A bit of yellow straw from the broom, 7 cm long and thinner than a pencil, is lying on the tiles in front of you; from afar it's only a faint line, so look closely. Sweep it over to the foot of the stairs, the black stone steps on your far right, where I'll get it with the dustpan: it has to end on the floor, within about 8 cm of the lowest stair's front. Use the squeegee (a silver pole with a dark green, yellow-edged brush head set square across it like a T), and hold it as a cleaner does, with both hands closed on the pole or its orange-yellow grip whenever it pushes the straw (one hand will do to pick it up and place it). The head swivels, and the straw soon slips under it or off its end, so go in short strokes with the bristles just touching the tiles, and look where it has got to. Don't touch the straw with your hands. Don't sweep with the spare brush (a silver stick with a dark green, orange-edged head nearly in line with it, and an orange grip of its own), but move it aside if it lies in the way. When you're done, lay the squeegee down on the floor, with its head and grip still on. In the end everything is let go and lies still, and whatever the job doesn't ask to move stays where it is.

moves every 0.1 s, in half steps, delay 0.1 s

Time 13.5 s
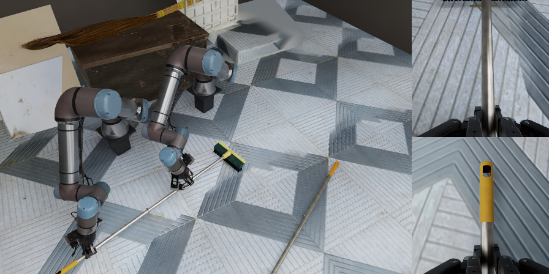C544 R370845410479596482434500575019 L481840507527593524565500424020

R493448496 L509452505
R493432496499500501535 L509442505
R493420496499500501535 L509432505
R493396496499500501535 L509436505
R493376496499500501535 L509440505
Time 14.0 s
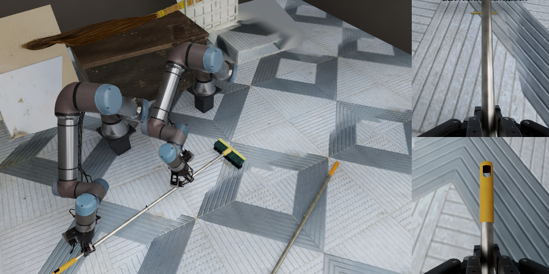C544 R370838410479596482434500575025 L482833507528593524565501424020

R500360500500500500524 L509454503499494499490
R501346501500500500509 L513466507499490499490
R510340510 L533478520499476499490
R520336517 L552486533499464499490
R542348534 L578490555499446499490
